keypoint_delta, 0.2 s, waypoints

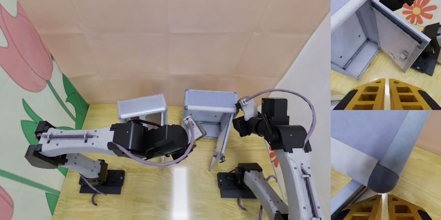R 271 638 342, -26 76 60, 92 2 38, 5. L 76 573 232, 69 63 35, 44 3 -90, 3. Camera 873, -2 85 53, 100 2 0

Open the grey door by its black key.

R504497509500498502500498502 L469474504501491517503493507
